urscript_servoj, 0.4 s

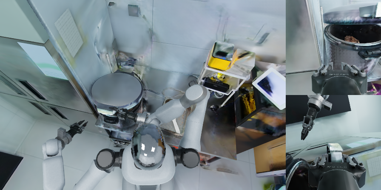R joints -131 -78 80 128 32 -12 55, 320 238 419, 28 95 13, 20 -19 96, 43. L joints 152 -53 -116 -122 -61 27 48, 300 450 285, 76 -33 -55, -40 -92 0, 28. Camera -149 11 1374, 52 0 -85, -3 -100 -2
servoj([-2.2804, -1.3538, 1.4038, 2.2357, 0.5559, -0.2034, 0.9565]) # right
rq_move(148) # right
servoj([2.6606, -0.9220, -2.0258, -2.1351, -1.0630, 0.4646, 0.8375]) # left
rq_move(185) # left

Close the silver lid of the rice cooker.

servoj([-2.4474, -1.4112, 1.3347, 2.1884, 0.3569, -0.3832, 1.0089]) # right
rq_move(162) # right
rq_move(184) # left
